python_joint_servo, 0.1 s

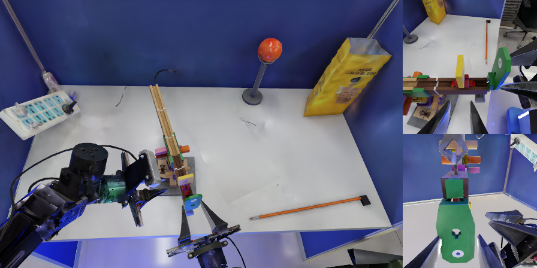R joints 87 77 22 68 69 167, 194 -38 237, 96 27 3, -27 96 0, 40. L joints -33 66 59 -28 34 26, 241 37 258, 25 -83 -49, -96 -27 -3, 19. Camera -2 9 853, 54 -10 -84, -6 -99 8
right.servo_j([1.515, 1.342, 0.375, 1.179, 1.207, 2.916])
right.gripper.move(0.040)
left.servo_j([-0.582, 1.147, 1.029, -0.488, 0.591, 0.457])
left.gripper.move(0.019)

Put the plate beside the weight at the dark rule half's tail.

right.servo_j([1.515, 1.343, 0.375, 1.179, 1.205, 2.916])
right.gripper.move(0.029)
left.gripper.move(0.020)
